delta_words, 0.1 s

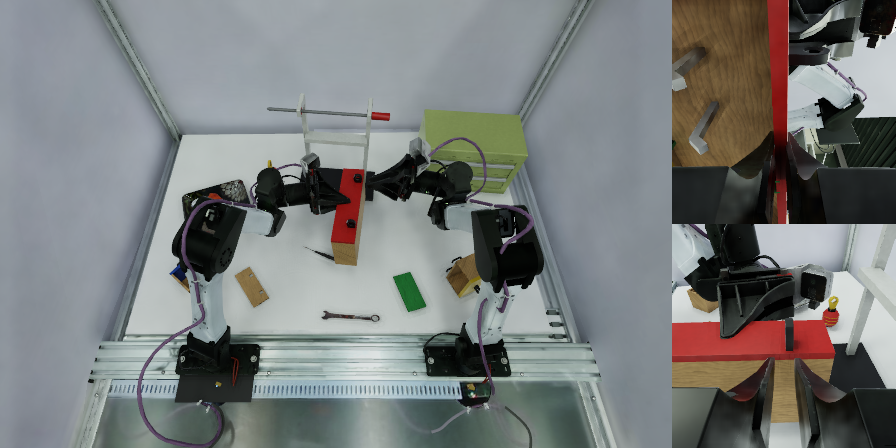R 86 728 560, -98 -11 17, 16 2 99, 18. L 12 749 521, 99 -7 10, -7 -100 3, 8. Camera 951, -1 86 51, 100 1 0

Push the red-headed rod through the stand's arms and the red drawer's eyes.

R right 5 up 12 away 11 tipnear 9 cw 4 tipleft 5 open 6 L left 5 up 8 away 14 tipnear 1 ccw 11 tipleft 1 close 8
